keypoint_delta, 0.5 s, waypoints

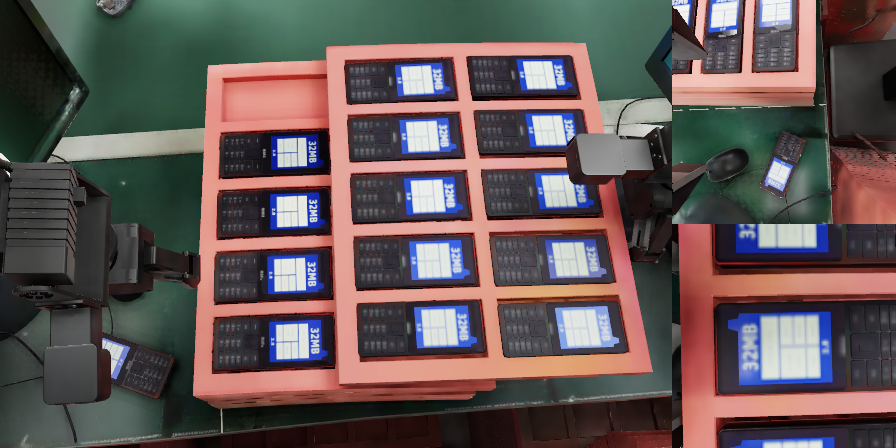R 333 775 291, -17 99 0, -3 0 100, 107. L -198 690 183, 11 99 7, -99 12 -5, 94. Camera 914, 0 94 34, 100 0 0

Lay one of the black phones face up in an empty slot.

R499499500501501500500501500 L439511458531490581482508451
